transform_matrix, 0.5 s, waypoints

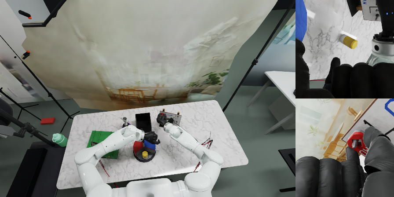R 623 -177 192, 83 -33 -45, -38 -92 -2, 27, tips 4 -117 200, 3 -158 198, -9 -122 125, 3 -126 100, 12 -120 79. L 399 -70 203, 27 -17 -95, -15 -98 14, 61, tips -40 103 222, -31 174 205, -22 124 120, -8 125 110, 5 126 101. Camera -46 -7 1296, 62 -4 -78, -10 -99 -3
right matrix: 0.404 -0.383 0.830 0.623 -0.189 -0.923 -0.334 -0.177 0.895 -0.022 -0.446 0.192; gripper: 0.027; thumb: 0.004 -0.117 0.200; index: 0.003 -0.158 0.198; middle: -0.009 -0.122 0.125; ring: 0.003 -0.126 0.100; little: 0.012 -0.120 0.079
left matrix: 0.951 -0.145 0.272 0.399 -0.100 -0.980 -0.175 -0.070 0.292 0.139 -0.946 0.203; gripper: 0.061; thumb: -0.040 0.103 0.222; index: -0.031 0.174 0.205; middle: -0.022 0.124 0.120; ring: -0.008 0.125 0.110; little: 0.005 0.126 0.101

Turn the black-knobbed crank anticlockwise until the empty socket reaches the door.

right matrix: 0.403 -0.383 0.831 0.623 -0.189 -0.923 -0.334 -0.178 0.895 -0.022 -0.445 0.192; gripper: 0.009; thumb: 0.003 -0.117 0.200; index: 0.002 -0.159 0.199
left matrix: 0.963 -0.095 0.252 0.413 -0.044 -0.979 -0.200 -0.054 0.265 0.182 -0.947 0.201; gripper: 0.064; thumb: -0.039 0.103 0.222
